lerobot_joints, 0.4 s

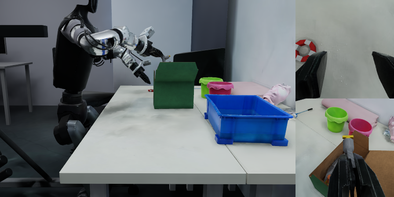R joints -61 -59 41 -33 82 38 -33, 333 -26 227, 77 52 -36, 61 -77 18, 5. L joints 0 53 14 -13 -64 52 9, 279 297 67, 69 2 -72, 7 -100 4, 60. Camera 307 -1138 272, -2 98 -20, 100 2 0
{"right_j1.pos": -60.6, "right_j2.pos": -59.2, "right_j3.pos": 41.0, "right_j4.pos": -33.4, "right_j5.pos": 82.1, "right_j6.pos": 37.9, "right_j7.pos": -33.0, "right_grip.pos": 7, "left_j1.pos": 0.2, "left_j2.pos": 53.1, "left_j3.pos": 14.4, "left_j4.pos": -12.6, "left_j5.pos": -63.6, "left_j6.pos": 51.5, "left_j7.pos": 9.2, "left_grip.pos": 75}

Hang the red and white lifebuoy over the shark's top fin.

{"right_j1.pos": -69.7, "right_j2.pos": -52.3, "right_j3.pos": 43.1, "right_j4.pos": -25.1, "right_j5.pos": 94.9, "right_j6.pos": 46.0, "right_j7.pos": -45.4, "right_grip.pos": 0, "left_j1.pos": 9.5, "left_j2.pos": 52.9, "left_j3.pos": 18.0, "left_j4.pos": -3.6, "left_j5.pos": -55.1, "left_j6.pos": 38.5, "left_j7.pos": -2.6, "left_grip.pos": 75}
